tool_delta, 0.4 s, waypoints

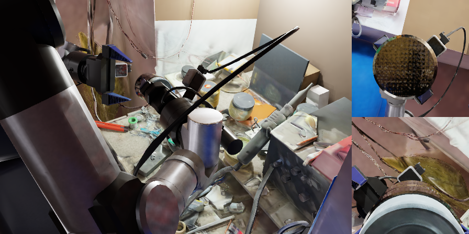R -55 563 735, -34 17 92, 65 76 10, 68. L -127 578 792, 83 -16 -54, 7 -92 38, 103. Camera 779, 0 67 74, 100 0 0

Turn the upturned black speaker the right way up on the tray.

R503499499502503501459 L498500513500499500500
